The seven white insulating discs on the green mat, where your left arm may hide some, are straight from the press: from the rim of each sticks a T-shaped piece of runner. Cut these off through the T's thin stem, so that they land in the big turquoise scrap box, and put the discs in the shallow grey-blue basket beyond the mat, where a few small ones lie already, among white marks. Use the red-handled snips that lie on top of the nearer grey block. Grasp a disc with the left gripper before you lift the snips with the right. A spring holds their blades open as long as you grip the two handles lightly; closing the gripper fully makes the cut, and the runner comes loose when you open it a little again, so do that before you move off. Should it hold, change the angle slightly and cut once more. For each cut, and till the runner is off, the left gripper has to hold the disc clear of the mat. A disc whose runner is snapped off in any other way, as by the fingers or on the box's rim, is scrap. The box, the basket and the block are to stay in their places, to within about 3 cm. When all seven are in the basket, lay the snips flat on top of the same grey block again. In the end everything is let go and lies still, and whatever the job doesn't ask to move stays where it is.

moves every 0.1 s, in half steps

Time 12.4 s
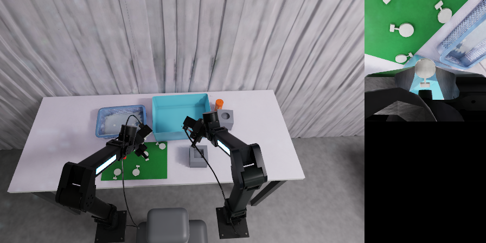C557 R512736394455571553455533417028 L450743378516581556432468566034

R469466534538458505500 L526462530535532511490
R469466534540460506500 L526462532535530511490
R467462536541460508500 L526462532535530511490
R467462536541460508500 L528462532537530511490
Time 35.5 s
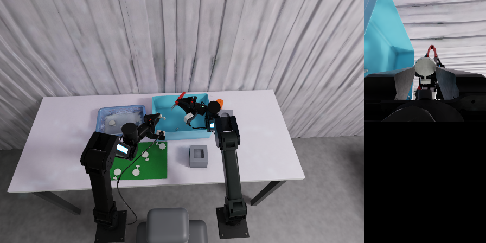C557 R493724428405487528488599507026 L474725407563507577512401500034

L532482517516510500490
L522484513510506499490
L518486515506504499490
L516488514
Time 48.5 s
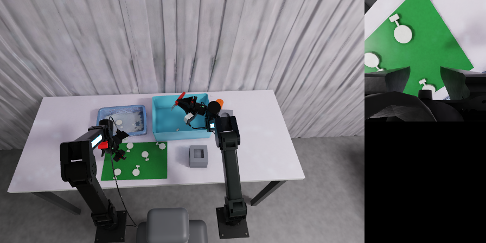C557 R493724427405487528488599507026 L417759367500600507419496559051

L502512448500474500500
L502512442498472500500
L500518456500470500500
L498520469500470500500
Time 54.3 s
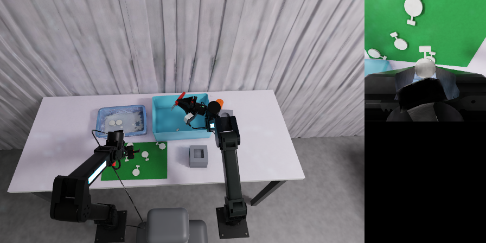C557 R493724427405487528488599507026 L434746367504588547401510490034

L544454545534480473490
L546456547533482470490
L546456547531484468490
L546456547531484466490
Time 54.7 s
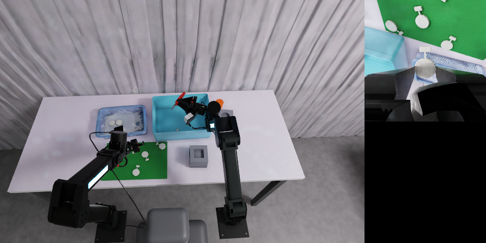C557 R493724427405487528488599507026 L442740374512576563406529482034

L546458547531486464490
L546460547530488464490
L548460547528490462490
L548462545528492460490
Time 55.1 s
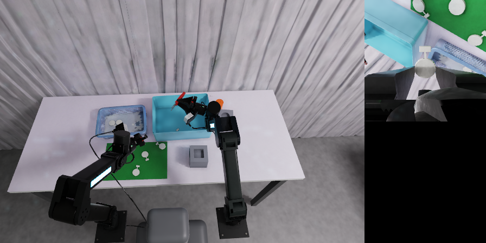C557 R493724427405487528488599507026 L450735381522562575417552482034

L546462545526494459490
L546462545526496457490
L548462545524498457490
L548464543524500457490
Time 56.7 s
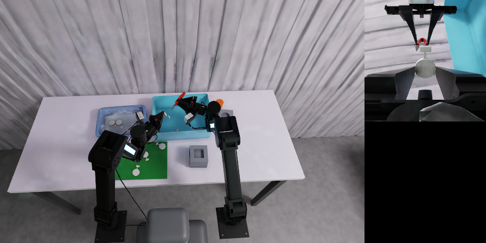C557 R493724427405487528488599507026 L478724409551501586487599506034

L516490516
L512494514
L512498512
L512500512
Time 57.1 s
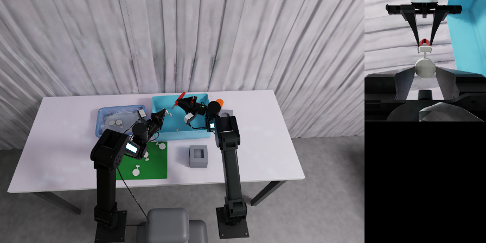C557 R493724427405487528488599507026 L480723412551500586488599507034

L512498512
L509498509500500498490
L505500505
hold
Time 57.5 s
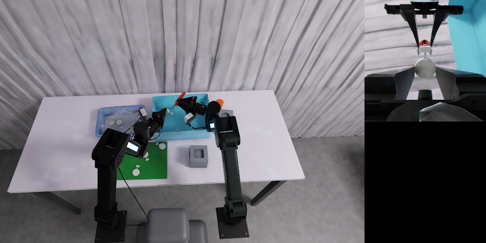C557 R493724427405487528488599507026 L481723413552500586489599507034

hold
hold
hold
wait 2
L504498513
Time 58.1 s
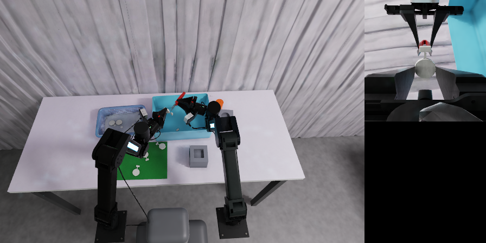C557 R493724427405487528488599507026 L481723414552499586489599507034

L507500521
L504504517
L504506513
L506504513
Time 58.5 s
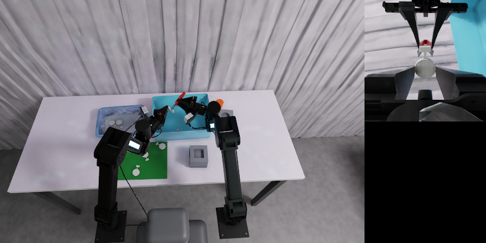C557 R493724427405487528488599507026 L482722417551498586489599508034

L508504513
L506506511
L506506511
L506504511
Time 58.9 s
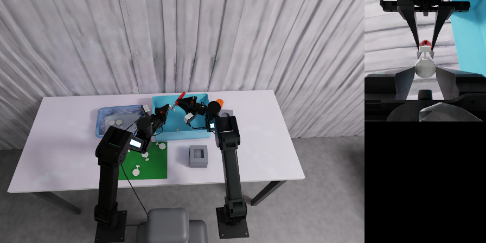C557 R493724427405487528488599507026 L484722419551498586489599508034

L506506511
L505506507
L502506502
R500500500500500500474
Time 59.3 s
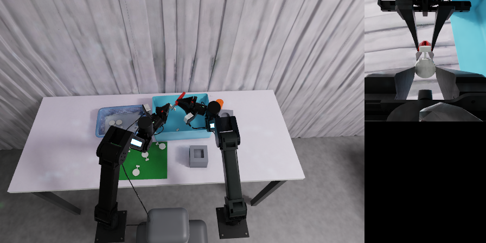C557 R493724427405487528488599507022 L485723421552499586489599508034

R500500500500500500474
R500500500500500500483
R500500500500500500484
R500500500500500500484
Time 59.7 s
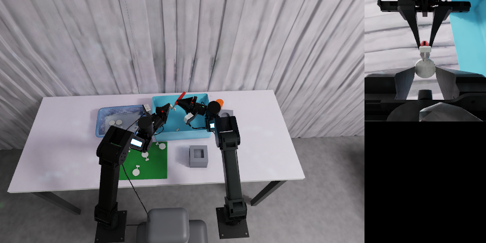C557 R493724428405487528488599507017 L485723420552499586489599508034

R500500500500500500514
hold
R500500500500500500496
R500500500500500500487
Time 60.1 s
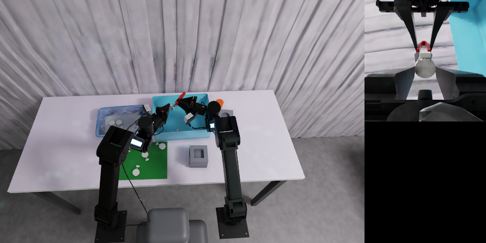C557 R493724428405487528488599507023 L485723421552500586489599507034

R500500500500500500491
hold
hold
hold
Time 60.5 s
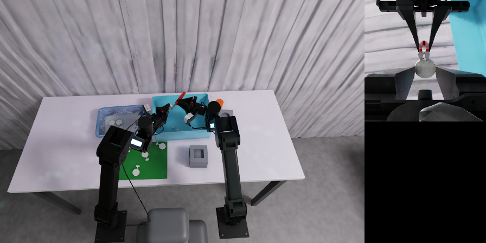C557 R493724428405487528488599507019 L485723421552499586489599507034

hold
hold
hold
hold
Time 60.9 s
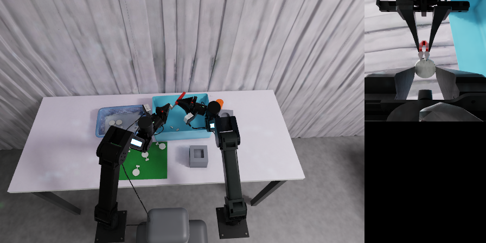C557 R493724428405487528488599507019 L485723421552500586489599507034

R500500500500500500506 L490500482
R500500500500500500506 L481498467
L459498464497498506490
L442498467494496513490
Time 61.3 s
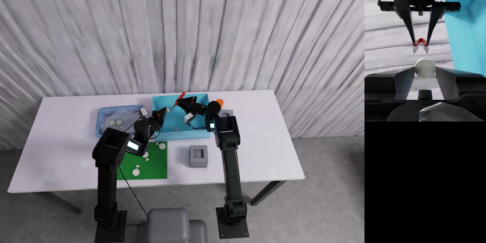C557 R493724428405487528488599507026 L479724415550503587486599505034

L431510490487492522490
L432522510482490528490
L458520510485494520490
L458522512483494522490
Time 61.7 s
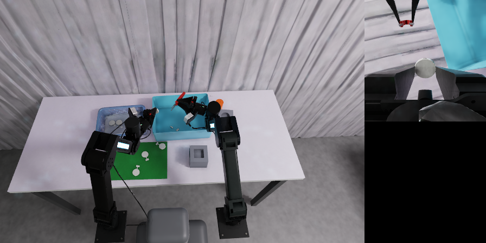C557 R493724428405487528488599507026 L467727416543518588473596494034

L447522517480492525490
L456516514485494520490
L452520513483494520490
L443522516478494523490
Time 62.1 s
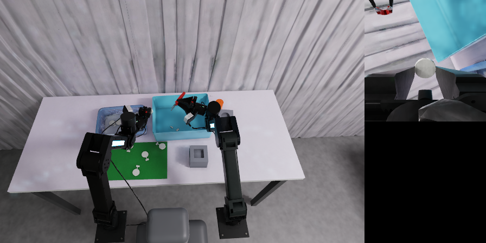C557 R493724428405487528488599507026 L457731419536533587461590482034

L452514513483494520490
L450518511481494519490
L443524514474494523490
L454518513481494517490
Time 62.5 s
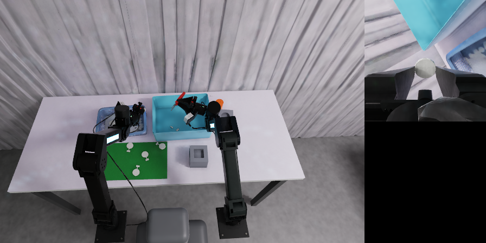C557 R493724428405487528488599507026 L447733422528547584451582470034

L448526511477494519490
L444534512471496522490
L454524510479496517490
L452532507475496519490
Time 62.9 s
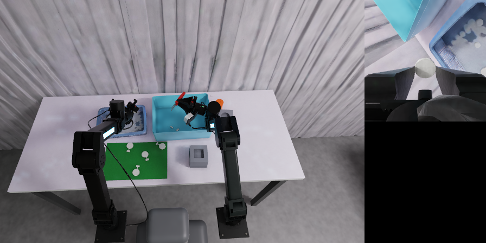C557 R493724428405487528488599507026 L438738425520561576443571458034

L450540511469496520490
L442548512464496523490
L440556507460496523490
L451564503459498520490
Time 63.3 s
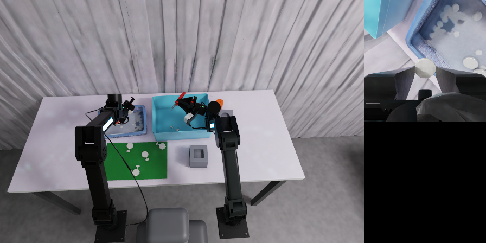C557 R493724428405487528488599507026 L428746429510578562436553444034

L458566500459498518490
L466568497460498514490
L475564494462498513490
L483552491470500510490
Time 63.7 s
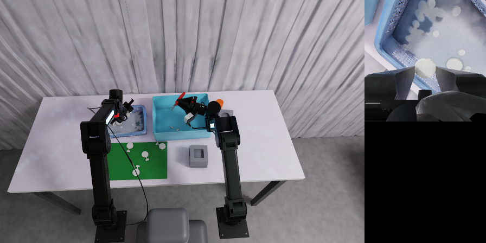C557 R493724428405487528488599507026 L423758430503590543433533434034

L491544491475500506490
L495534493481500505490
L495530493483498504490
L497526492485498504490
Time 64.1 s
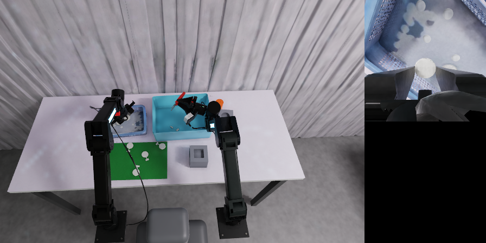C557 R493724428405487528488599507026 L422764430501594533432525431034

L499520494490498503490
L499518494490498503490
L499516496490500503490
L499518494489500504490
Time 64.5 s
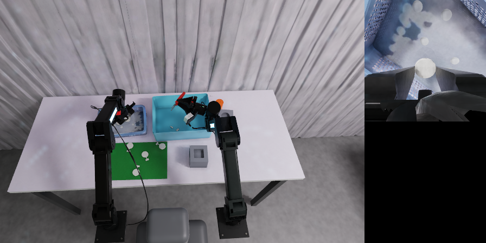C557 R493724428405487528488599507026 L421767430500596528432521430034

L499518492492500503490
L499512494493498503518
L501504496496498501518
L499500496498498502515
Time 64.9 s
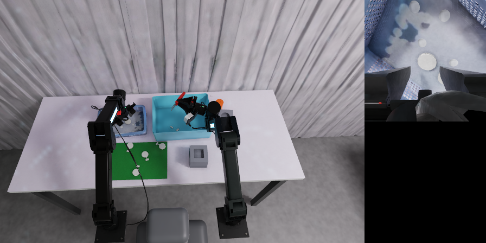C557 R493724428405487528488599507026 L421769429500597526432519429050

L499502496
L501502496
hold
hold
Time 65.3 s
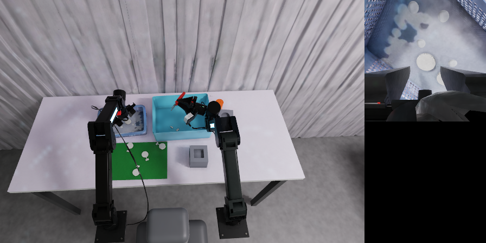C557 R493724428405487528488599507026 L421769429499597525432518429051

hold
hold
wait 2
L501468496498508502500
L501436494497516504500
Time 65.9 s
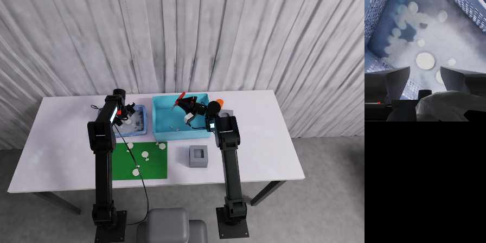C557 R493724428405487528488599507026 L421766429499597524431517430051

L506418475497530508500
L509416455497540510500
L513444435497542510500
L515470427497542510500
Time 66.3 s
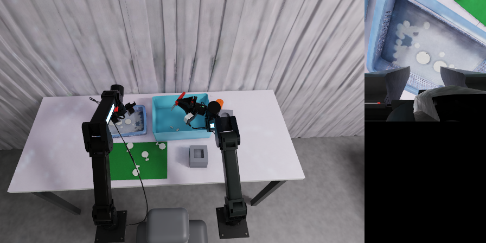C557 R493724428405487528488599507026 L423753419499598522416511447051

L509486453499530508500
L510492457501528506500
L512496443501532506500
L512498445501530506500
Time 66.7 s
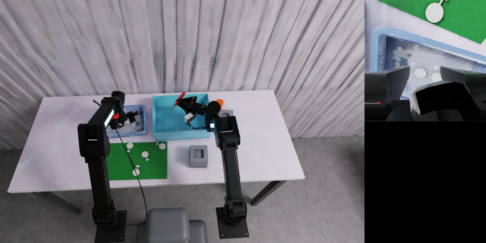C557 R493724428405487528488599507026 L425752407499598519407506463051

L511498449503530505500
L513502441501534504500
L511502451501530504500
L515514456501532504500
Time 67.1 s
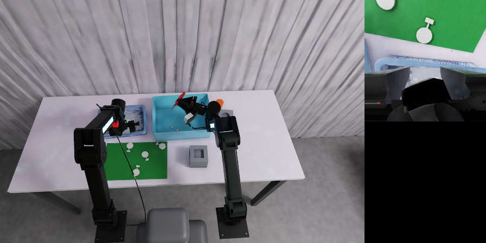C557 R493724428405487528488599507026 L427753396499598518402503481051

L515528452501538504500
L511522465502528502500
L508528487504524501500
L507536497504522501500
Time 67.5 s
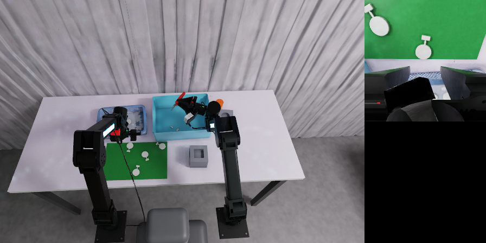C557 R493724428405487528488599507026 L428759389500598518400500498051

L507542495502522500500
L507528497502516498500
L507522505502512498500
L507522507502510498500
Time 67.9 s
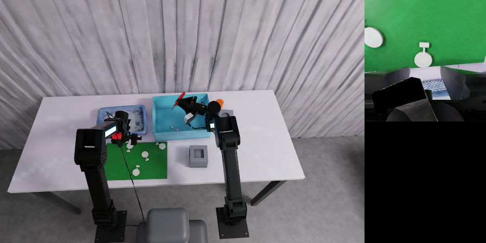C557 R493724428405487528488599507026 L428766388500598518400499506051

L505522505503508496500
L505516507503506496500
L505514507501506496500
L505514505501506496500
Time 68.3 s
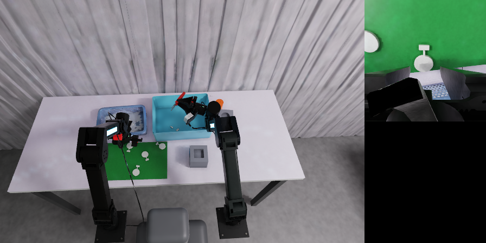C557 R493724428405487528488599507026 L429769389500599517400498510051

L505514505503506496500
L505514507503504496500
L503508505
L504502503
